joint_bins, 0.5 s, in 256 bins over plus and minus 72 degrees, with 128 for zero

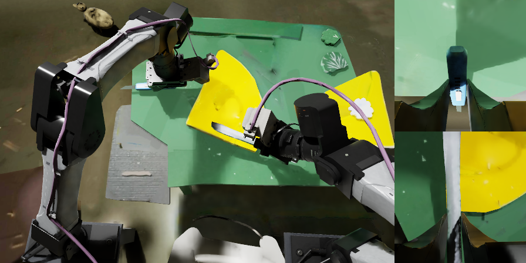R joints 28 72 37 -16 -24 -39, 243 -128 78, 31 62 -72, 94 -31 14, 17. L joints -26 135 113 -66 0 60, 414 146 28, 2 -1 -100, -100 -8 -2, 21. Camera 54 2 723, 31 4 -95, 5 -100 -2

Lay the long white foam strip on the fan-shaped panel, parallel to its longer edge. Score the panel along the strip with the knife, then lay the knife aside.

133 131 129 139 148 163 0 128 131 127 128 129 135 0
